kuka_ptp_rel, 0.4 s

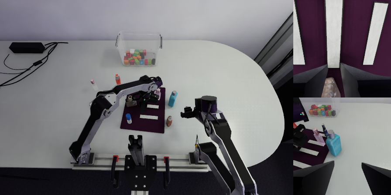R joints 9 36 28 -36 0 0, 225 -256 169, 70 11 -71, 16 -99 0, 50. L joints -45 136 104 -63 -9 50, 317 6 21, 5 17 -99, -99 11 -3, 22. Camera -135 -35 884, 50 1 -86, 0 -100 -1

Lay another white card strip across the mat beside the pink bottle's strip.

R: GRIP(50.4)
L: PTP_REL {A1 -0.01, A2 0.06, A3 0.14, A4 -0.07, A5 0.00, A6 -0.02}
L: GRIP(0.0)
